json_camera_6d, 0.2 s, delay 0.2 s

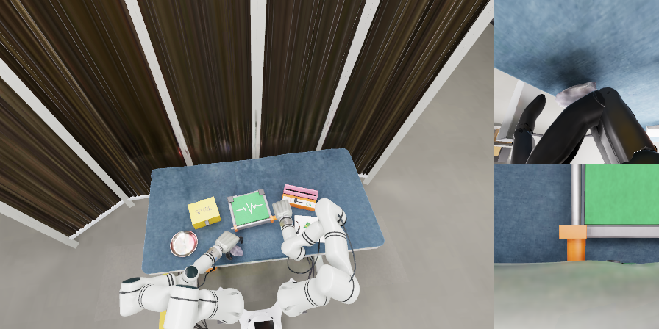R 161 261 1293, -18 58 80, -24 -81 54, 17, tips -16 98 106, -35 114 133, -30 86 77, -42 85 60, -61 80 54. L -55 417 1252, 46 70 55, 54 -71 45, 81, tips 15 79 130, 33 146 144, 31 83 84, 45 84 68, 61 80 58. Camera 1296, -3 -55 -83
{"right": {"position": [0.161, 0.261, 1.293], "rotation": [-0.954, 0.099, -0.284, -0.243, -0.809, 0.536], "gripper": 0.017, "thumb": [-0.016, 0.098, 0.106], "index": [-0.035, 0.114, 0.133], "middle": [-0.030, 0.086, 0.077], "ring": [-0.042, 0.085, 0.060], "little": [-0.061, 0.080, 0.054]}, "left": {"position": [-0.055, 0.417, 1.252], "rotation": [-0.705, -0.093, 0.703, 0.543, -0.708, 0.451], "gripper": 0.081, "thumb": [0.015, 0.079, 0.130], "index": [0.033, 0.146, 0.144], "middle": [0.031, 0.083, 0.084], "ring": [0.045, 0.084, 0.068], "little": [0.061, 0.080, 0.058]}}

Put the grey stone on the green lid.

{"right": {"position": [0.161, 0.261, 1.293], "rotation": [-0.954, 0.099, -0.284, -0.243, -0.808, 0.536], "gripper": 0.000, "thumb": [-0.016, 0.098, 0.106], "index": [-0.035, 0.114, 0.132], "middle": [-0.030, 0.086, 0.077], "ring": [-0.042, 0.086, 0.060], "little": [-0.061, 0.080, 0.054]}, "left": {"position": [-0.055, 0.420, 1.258], "rotation": [-0.715, -0.081, 0.695, 0.525, -0.718, 0.457], "gripper": 0.041, "thumb": [0.012, 0.089, 0.119], "index": [0.034, 0.127, 0.143], "middle": [0.031, 0.083, 0.084], "ring": [0.045, 0.084, 0.068], "little": [0.061, 0.081, 0.057]}}
